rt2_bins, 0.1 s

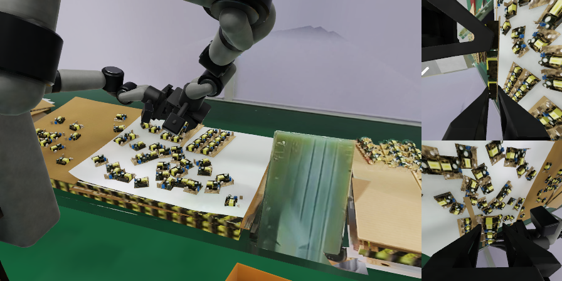R 383 -177 134, 24 44 -87, -3 90 44, 41. L 465 -163 125, 4 -90 -42, -2 42 -91, 16. Camera -343 -499 522, 83 27 -48, 31 -95 0

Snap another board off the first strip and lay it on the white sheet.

0 128 128 128 129 128 128 255 128 128 128 128 128 128 255
